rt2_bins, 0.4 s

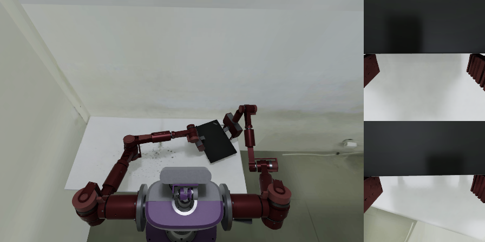R 576 -350 60, -3 10 -99, 93 36 0, 92. L 487 -131 57, 10 -27 -96, -93 -37 0, 92. Camera -138 21 1283, 56 -2 -83, -1 -100 1

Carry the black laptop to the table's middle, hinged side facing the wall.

0 97 161 127 129 129 74 0 142 174 128 132 129 73 0
